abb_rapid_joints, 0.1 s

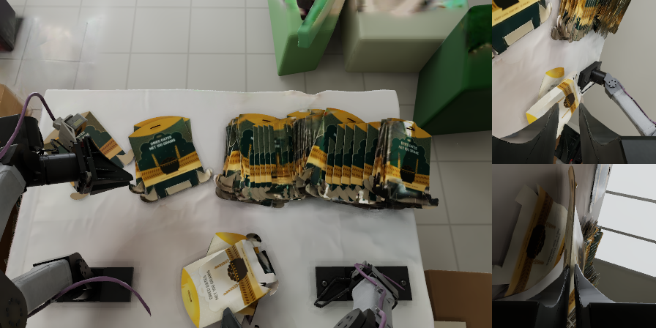R joints 132 119 66 -53 68 17, -66 -7 71, 76 54 -36, 29 21 93, 4. L joints 14 72 43 -50 59 -13, 207 206 156, 29 -81 -50, 19 -47 86, 20. Camera -32 -33 898, 34 -2 -94, 0 -100 2
T_ROB_R: MoveAbsJ [131.6,119.1,65.9,-52.8,67.8,16.9], vmax, fine, tool0;
T_ROB_R: g_MoveTo 3.8;
T_ROB_L: MoveAbsJ [13.8,72.5,42.5,-49.8,59.4,-12.8], vmax, fine, tool0;
T_ROB_L: g_MoveTo 19.7;

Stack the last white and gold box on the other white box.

T_ROB_R: g_MoveTo 24.1;
T_ROB_L: g_MoveTo 19.8;
